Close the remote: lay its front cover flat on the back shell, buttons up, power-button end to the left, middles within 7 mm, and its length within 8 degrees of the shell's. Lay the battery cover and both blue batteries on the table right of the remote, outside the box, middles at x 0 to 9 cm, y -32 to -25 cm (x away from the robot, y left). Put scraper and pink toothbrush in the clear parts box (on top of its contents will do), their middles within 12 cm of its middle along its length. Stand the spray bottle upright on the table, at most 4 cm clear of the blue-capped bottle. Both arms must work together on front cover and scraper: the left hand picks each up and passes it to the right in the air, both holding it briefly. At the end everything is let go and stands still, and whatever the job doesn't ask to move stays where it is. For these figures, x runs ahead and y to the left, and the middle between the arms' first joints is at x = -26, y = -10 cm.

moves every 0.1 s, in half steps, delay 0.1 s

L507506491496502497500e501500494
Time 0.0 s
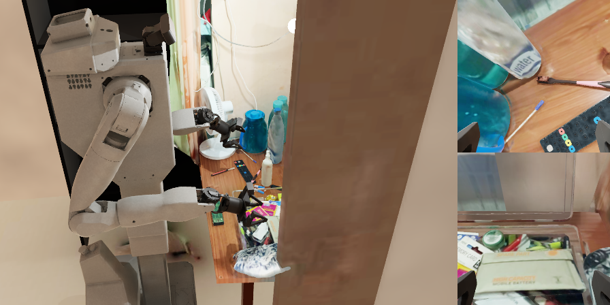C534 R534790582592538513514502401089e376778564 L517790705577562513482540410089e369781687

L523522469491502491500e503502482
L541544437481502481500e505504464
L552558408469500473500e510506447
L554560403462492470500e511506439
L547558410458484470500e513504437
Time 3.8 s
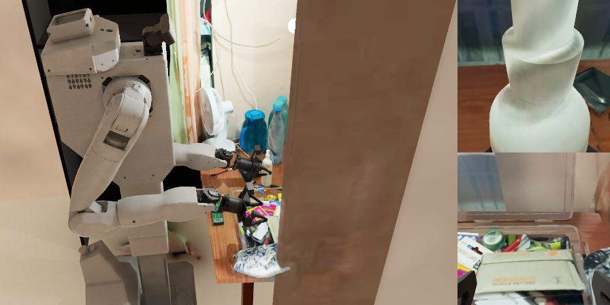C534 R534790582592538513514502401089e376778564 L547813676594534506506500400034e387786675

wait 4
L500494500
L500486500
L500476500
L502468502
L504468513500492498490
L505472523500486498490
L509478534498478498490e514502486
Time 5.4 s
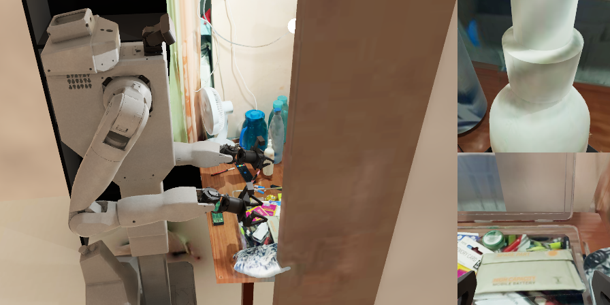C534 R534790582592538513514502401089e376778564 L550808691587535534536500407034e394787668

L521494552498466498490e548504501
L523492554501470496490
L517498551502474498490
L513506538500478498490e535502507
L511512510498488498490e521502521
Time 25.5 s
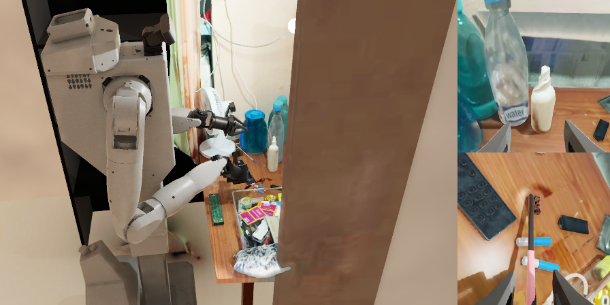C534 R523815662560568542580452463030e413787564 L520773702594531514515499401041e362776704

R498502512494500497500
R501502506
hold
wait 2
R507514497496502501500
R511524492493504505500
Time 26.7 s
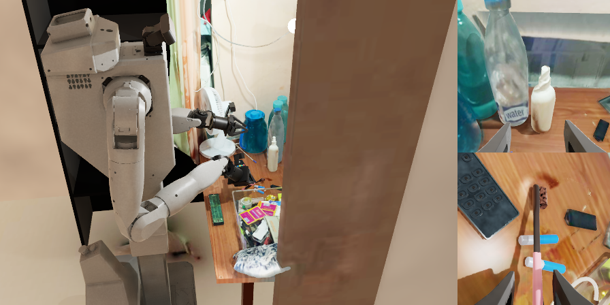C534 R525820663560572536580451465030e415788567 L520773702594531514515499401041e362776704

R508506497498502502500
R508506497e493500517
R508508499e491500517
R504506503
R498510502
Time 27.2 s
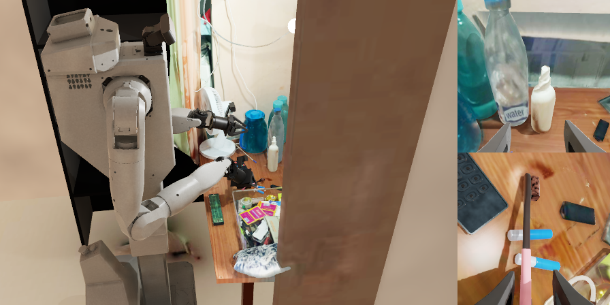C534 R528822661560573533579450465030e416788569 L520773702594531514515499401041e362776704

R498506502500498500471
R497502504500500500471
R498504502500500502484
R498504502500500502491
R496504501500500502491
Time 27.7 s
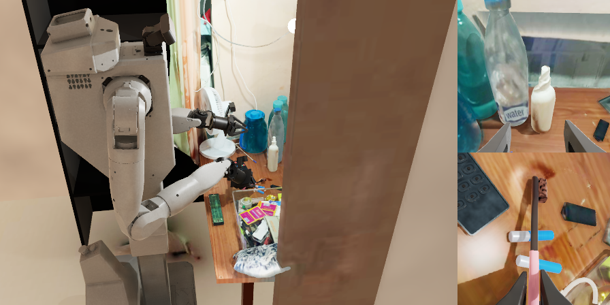C534 R528822661560572534579450465011e415788569 L520773702594531514515499401041e362776704

R496504499500500502491
R498504500
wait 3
R494490501504498501491
R490480503508496499491
R485470492514494500491
R489462480518494499491
R496464457520494501491e457494476
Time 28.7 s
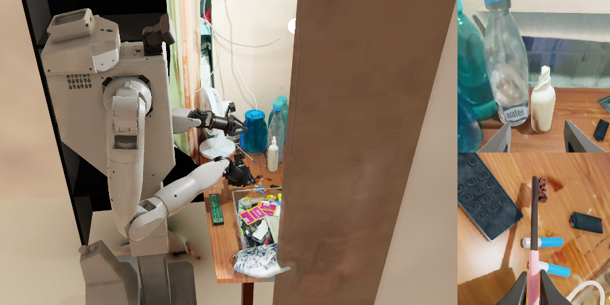C534 R525820663557572540582454465011e414787568 L520773702594531514515499401041e362776704

R496470443522492503491e458494470
R491474438523490507491
R489478436523488509491
R496482427519488507491
R501486421515488506491
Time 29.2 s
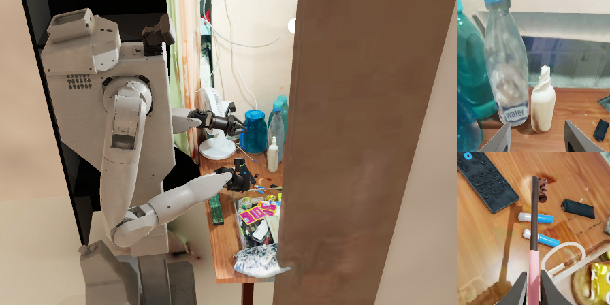C534 R522813649546565561589470465011e406786558 L520773702594531514515499401041e362776704

R494490428513486508491
R496490429513484508491
R498492427511484508491
R499496425507482509491
R499502425503480510491
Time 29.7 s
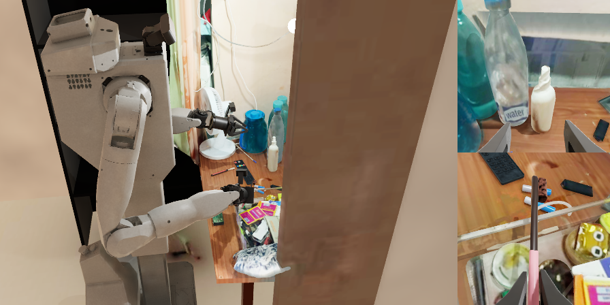C534 R521812631530560574595484475011e407783543 L520773702594531514515499401041e362776704

R500504427501480510491
R505502426499480510491
R505500426499480510491
R506504428495480509491
R508506432492480511491
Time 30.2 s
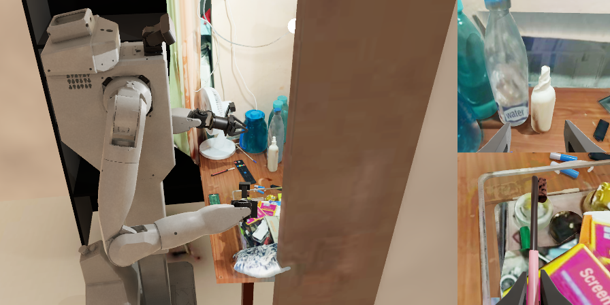C534 R517814614506562578600498494011e414779530 L520773702594531514515499401041e362776704

R508506447493484507491
R512506459495488503491
R507506477498494502491
R506506489
R504506499
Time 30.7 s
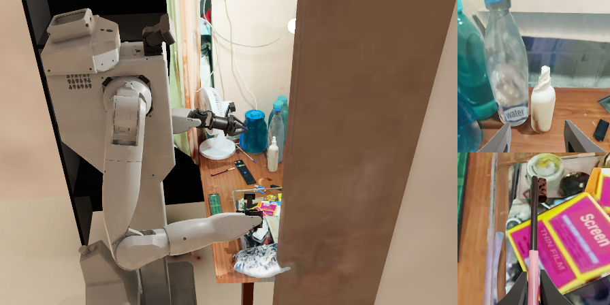C534 R518817603493565575600506505011e421775522 L520773702594531514515499401041e362776704

R504506501
R504502501500498498514
R504496503500498498514
R504496503500500498512
hold
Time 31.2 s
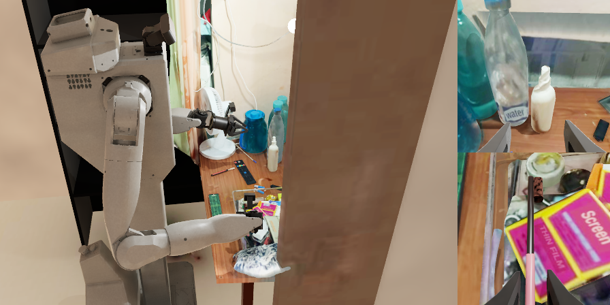C534 R518818603492565575600506505022e422776522 L520773702594531514515499401041e362776704

R504496501
hold
hold
R502478498
R503456496
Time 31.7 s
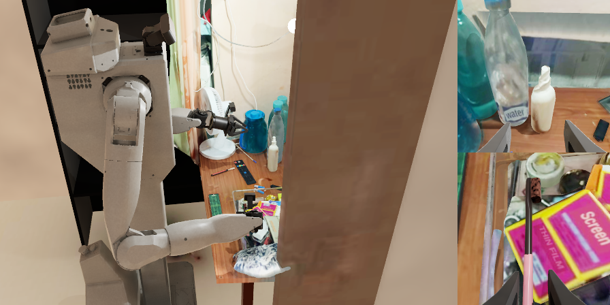C534 R518818603492565575600506505022e422775522 L520773702594531514515499401041e362776704

R501446496
R503446492
R501468496
R500490498
hold
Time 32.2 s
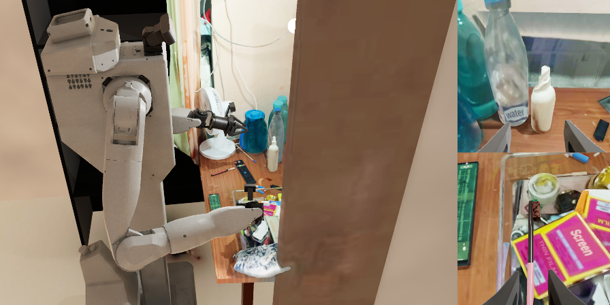C534 R519807603493565575600505505022e423774519 L520773702594531514515499401041e362776704

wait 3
L502498500502502498500e499498504
L504494501505504495500e499498504
L506486499507504491500e500500502
L509480495512506488500e500500500
L511472492516510484500e500500500
L512468488521514481500e500500500
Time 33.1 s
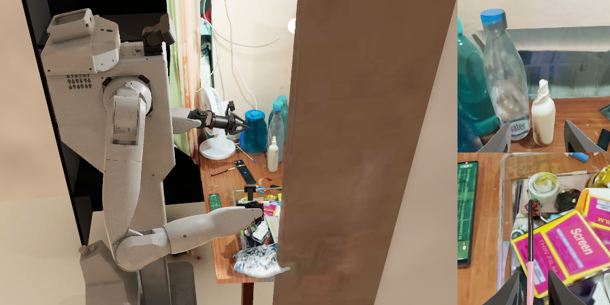C534 R519808602493565575600505505022e423774519 L522769701597523512511505401041e362775704

L513464482525516479500e500500500
L509464477529520478500e500500500
L507466467536524477500e500500500
L504472458540526477500e500500498
L500482447543532480500e502500498
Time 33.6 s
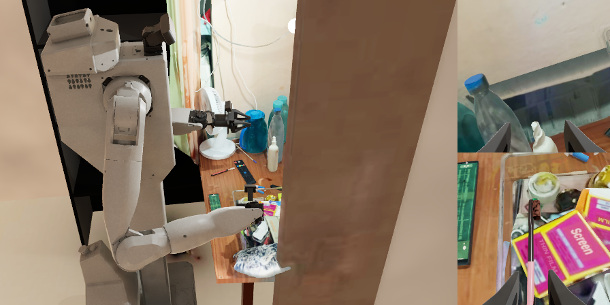C534 R519808602493565575600505505022e423774519 L524759694600501497497532405041e362775704

L495494439547534483500e502500498
L489508436552536487500e502500498
L481526433556538492500e502500498
L475544436559540494500e500500498
L472564441563540499500e500500500
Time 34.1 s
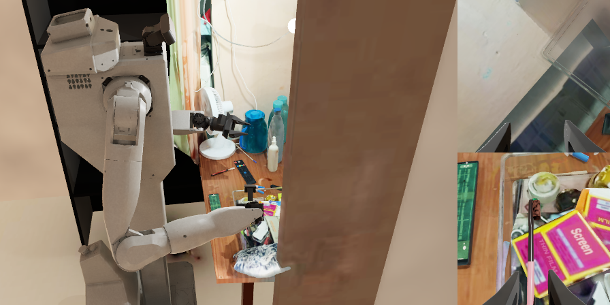C534 R519808602493565575600505505022e423774519 L521761676592498462475573436041e363775704

L467582451566540503500e502502498
L463594464566538507500e502502498
L460602484567536510500e502502498
L457610502569534514500e502502498
L457612520568530518500e502502498
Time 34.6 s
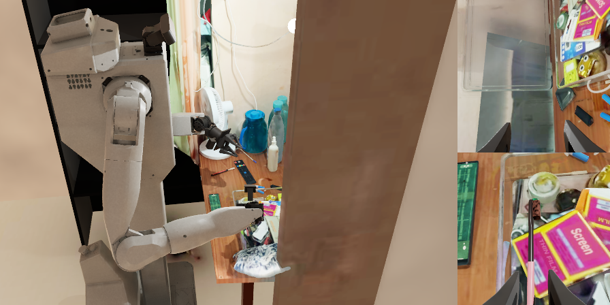C534 R519808602493565575600505505022e423774519 L511784667573535441459591502041e363775704

L456606536566528518500e502502498
L456596550562526519500e502502498
L459586561560522519500e503502496
L462574567556518518500e501502496
L464560568550514517500e501502496
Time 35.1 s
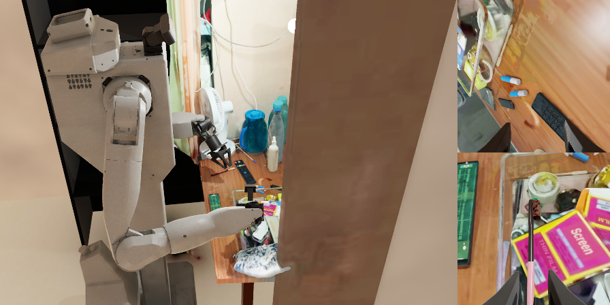C534 R519808602493565575600505505022e423774519 L499810678550576459453563561041e363775704

L470548566544512516500e502502498
L473536561538510514500e502502498
L481526550529508510500e500502498
L485518536521506509500e500502498
L491512523513502506500e500502498
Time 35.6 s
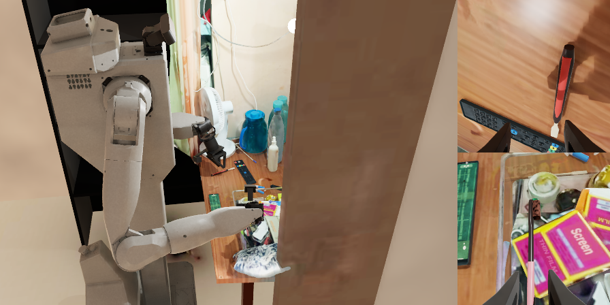C534 R519808602493565575600505505022e423774519 L492820693537592485455532583041e363776704

L497504508e501502496
hold
hold
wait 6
L504506501504500503492
L506510503507500505492
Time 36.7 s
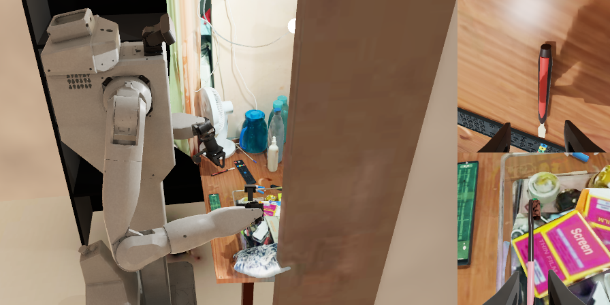C534 R519808602493565575600505505022e423774519 L491821696535593489454527585039e363776705

L510512499509500505500e523494552
L508508499508500503500e520486572
L507510507510502503500e523484576
L509510523515500506500
L510510512513500506500
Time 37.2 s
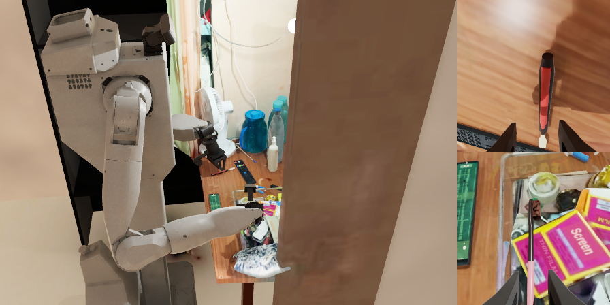C534 R519808602493565575600505505022e423774519 L492824696530595496453518586032e368775713

L511510495508500503500e532492547
L509512495507498505500e534486561
L508512511513500506500e538486562
L515506524514500502500
L512506514
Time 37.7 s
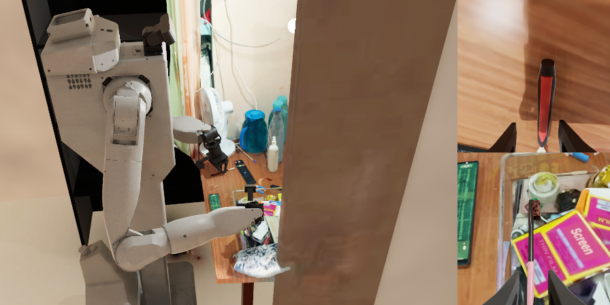C534 R519808602493565575600505505022e423774519 L493828695526596505452509587032e374774722

L504512503e515488535
L500516500e514484540
L501516508
L502514512
L501518510
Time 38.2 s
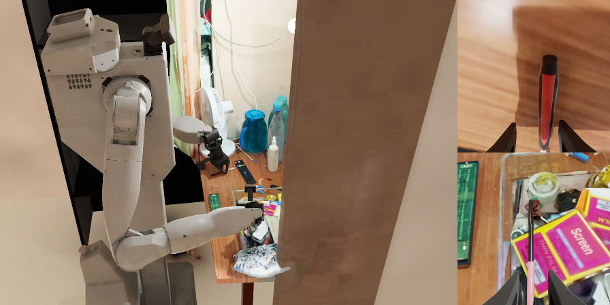C534 R519808602493565575600505505022e423774519 L494829695526596505453508588032e377772727

L500500500500500500500
hold
L500504502
L500504502
L500504502500500500468
L499504504500500500468
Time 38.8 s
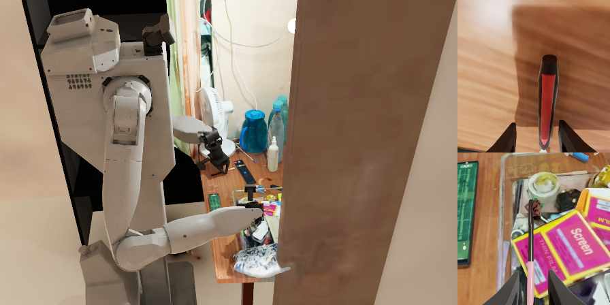C534 R519808602493565575600505505022e423774519 L494829695526596505453508588032e377772727

L500502500500500500483
L500502500500500500492
L500502500500500500492
L498502500500500500493
L498500498
L500500498
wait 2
R497496504504500499500 L496486497492500497492
R497492510508500499500 L492472497485500494492
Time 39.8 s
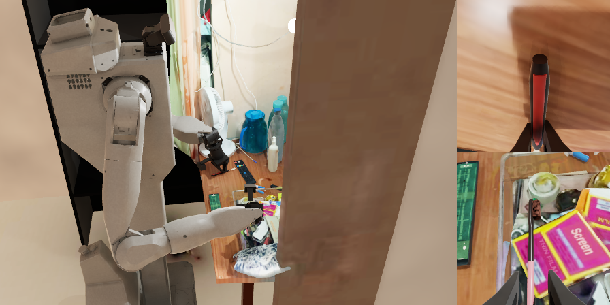C534 R519808602493565576600505505022e422774519 L495829695527596505453509588009e377772728

R498490512510500497518 L492456497481496493492
R500488514510500497518 L490452499479494495492e479474531
R499486518514500498511 L497452479474492498492e493484523
R497486518516500498500 L501454478475492503492
R497484520518500499500 L514462470474486510492
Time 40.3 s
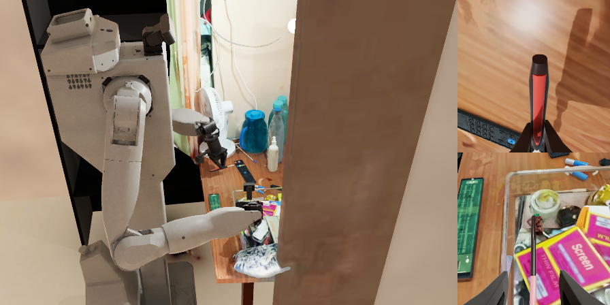C534 R518805605493558581600504506040e421775521 L493820691529594485449528581009e374769731

R497482524518500499500 L519468454471484516492
R496482526521502497500 L528468445469484516492
R496480526523502497500 L530468448471484516492
R495482523523500497500 L531470454473482516492
R497482524521500497500 L531470452473482516492
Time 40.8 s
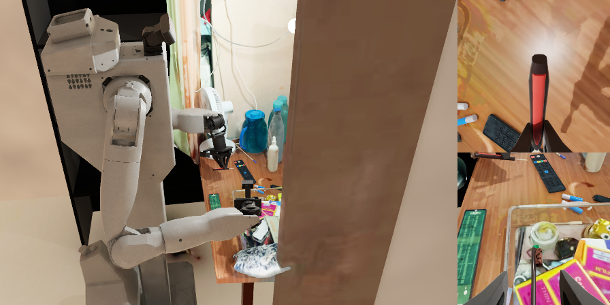C534 R517800611494542590600500507040e417778527 L496813679517592464434538565009e382775724

R499480524521500497500 L529470452473484518492e549518483
R497480524520500499500 L529470452471484518492e550512493
R497480524522500499500 L528472458473484518492
R497480524523500497500 L526474459475484519492
R497480524521502497500 L526472449473484518492e538510487
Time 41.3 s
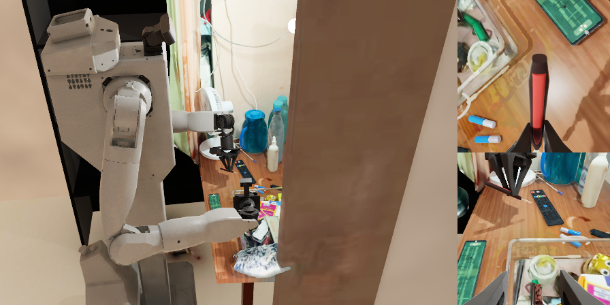C534 R516795616494525597600497507040e415780533 L502807667508583444418538543009e392779719

R496480526521502497500 L524470445471484518492e537504497
R496480526523500497500 L525472455473486518492
R499480524522500499500 L527474464475484519492
R499480522520500499500 L527472451471484520492e527510478
R499480522521500497500 L522472445469484520492e523508483
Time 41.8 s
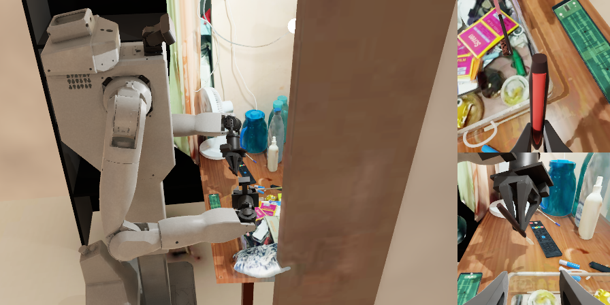C534 R515790622494506600600495506040e413783541 L507801653504567425407530521009e399782713

R499480522519500497500 L523474453473484518492
R499484520516502498500 L526474459475484519492
R499484518514502498500 L524470449473486518492
R498486516514500498500 L521472451473486516492e511510467
R498488514512500498500 L517478464478488511492e507504483
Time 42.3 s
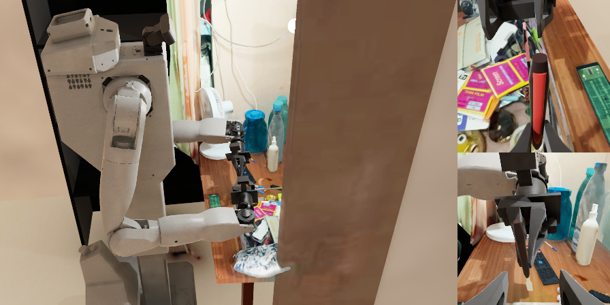C534 R514786626495492600600492504040e412784547 L512795640505547412401515502009e403785705

R500490512510500499500 L511486477487492508492
R501490524 L507492491493496505492
R499492532 L505492495
R500492530e505502507 L502494500
R501492524 L502494502
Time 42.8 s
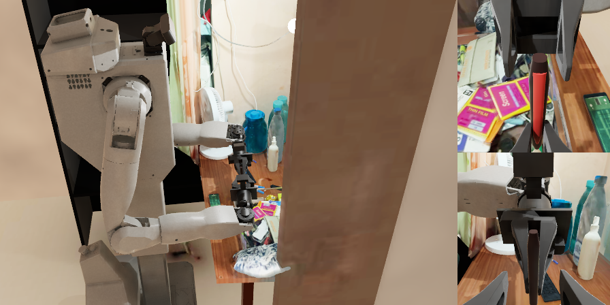C534 R514784631495486599600492504040e411785551 L514793636507539408400509496009e404785702

R501492520 L502494502e502496514
R501494518 L502494502e504496517
R502496516 L501498504
R499494518
R502494514
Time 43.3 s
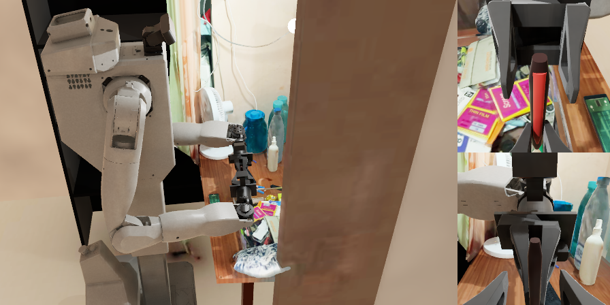C534 R513784635495486599600492504040e412786552 L514792636507539408400509497009e404785703

R502494512
R502494512
R501496510500500498460
R499496506500500498460
R501496504500500498475
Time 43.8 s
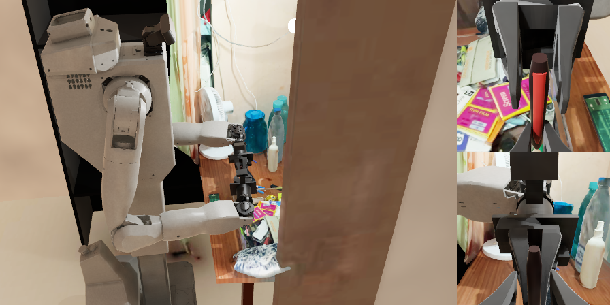C534 R513783637495486599600492504026e412786553 L514793636507539408400509497009e404785704

R502496502500500498492
R502496502500500500492
R502498502500500500492
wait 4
L498500500500500500523
L498500498500500500523
L498500500500500500518
hold
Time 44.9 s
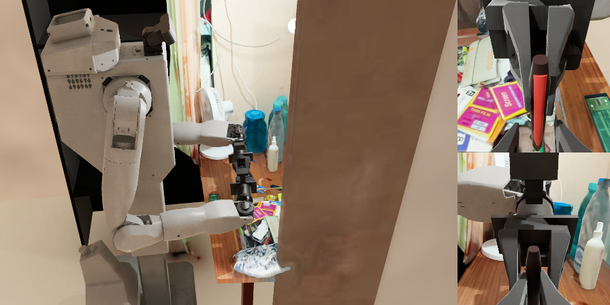C534 R514783638495486599600492504010e413786553 L514792636507539408400509496029e404785704

hold
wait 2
R499504490492500499492 L501498508503500492500
R501506478484500496492 L499498518506500485500
R502512470477502495492 L498500528509502477500
R508522459468502495492 L497506538512502473500
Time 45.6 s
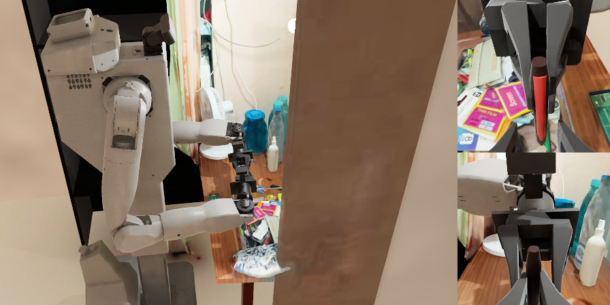C534 R514783637494492599599490505010e413785551 L515791638510541409401517497030e403784706

R508530459464500495492 L496512544515502468539
R509532463463500493492 L494514544515502466539
R511530469461500492492 L490524541515502466524
R510524475461500492492 L490528539515502466505
R509522481461500492492 L488532539515500466500
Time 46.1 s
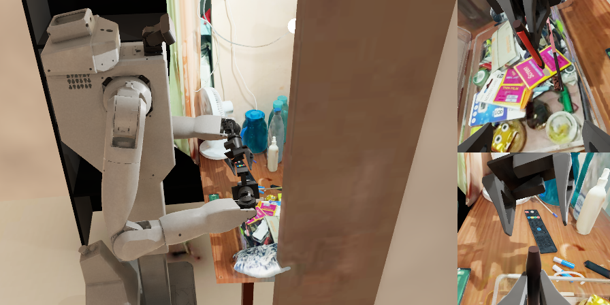C534 R516791628496524597599487508010e416783539 L515794648522547414412547502069e396782712

R509520481463500491492 L488530539515498466500
R509520481463500491492 L489528537515496466500
R509520479461500492492 L491528535515496466500
R511520479461500492492 L491528535513494467500
R511520479461500492492 L491526535511490469500
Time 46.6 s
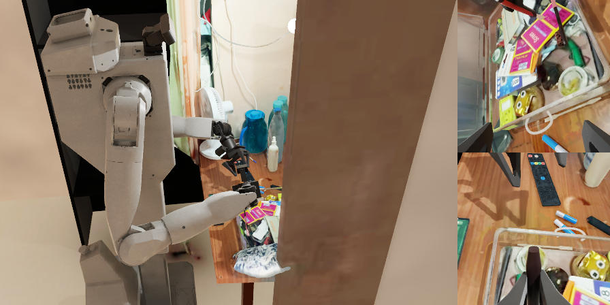C534 R518797624499556583598484512010e422779531 L515800658542547422432573508069e384779715

R511520479461500492492 L492528541510486471500e440496469
R511520479463500493492 L492530543510484473500
R514520476463500491492 L494532544509478479500
R514522476461500490492 L495534550508472487500
R514524476461500492492 L498532554507468497500
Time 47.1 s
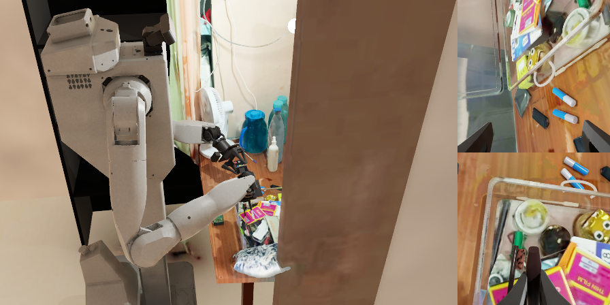C534 R520804620504581559597483518010e431776524 L515806670564541435452587508069e372778709

R516524476463502493492 L500530555505468505500
R518524472463502491492 L501526549504468513500
R516528472463500491492 L504522545503468519500
R516530472465500493492 L503518537503470525500
R518532472465502493492 L505514533502472527500
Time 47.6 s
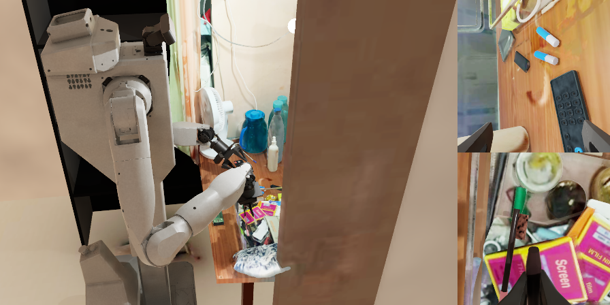C534 R521811615510595529596483524010e442773521 L515813684575552459442582498069e367778701

R518528476473502494492 L508510531502474527500
R513524482480502495492 L512506532502474527500
R510518485488502496492 L512504528502476529500
R505518491492500499492 L512504526504478531500
R503514494 L513504524504480531500
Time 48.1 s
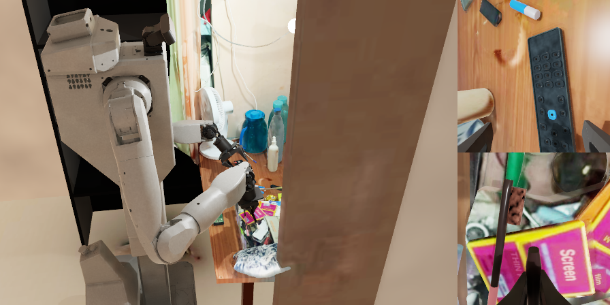C534 R524817611514598510595484526010e448771522 L515818693564573477423562486069e372781695

R501518494 L515502522504482531500
R501512494498502500515 L513504520504482531500
R497510495500500500515 L513506522504482531500
R497492493504500499513 L511506520504484531500
R497474493510498497500 L512506516504486527500
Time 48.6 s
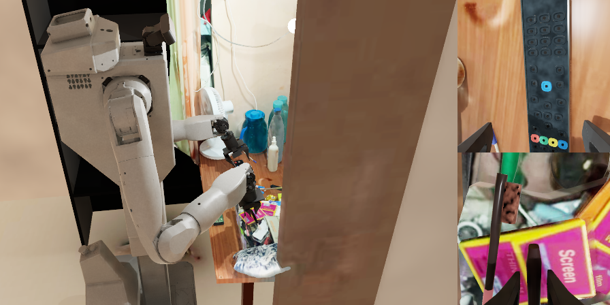C534 R525819611515598509595483526021e448771522 L516820699544589488412540475069e385784695

R499478494508498497500 L513500510502492514500
R499484490505500497500 L509500507501494510500
R497484492506500499500e482502495 L503504508500494512500
R495484495506498499500e482502495 L501506508503494510500
R499488496504500499500 L504500503
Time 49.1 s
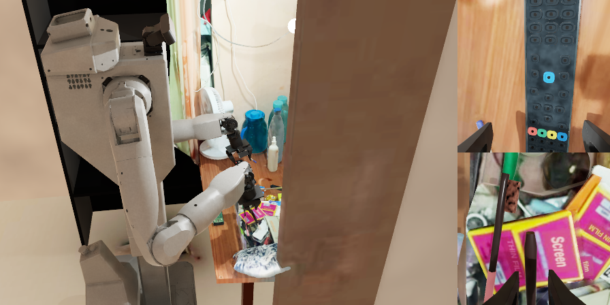C534 R525812610518597517594479525023e445771519 L517821702529596493409525468069e395786697

R494490499504498499500
R496488497504498499500
R499488494504500499500 Le499496518
R501488492504500499500 Le499496520
R499492494 L501500504
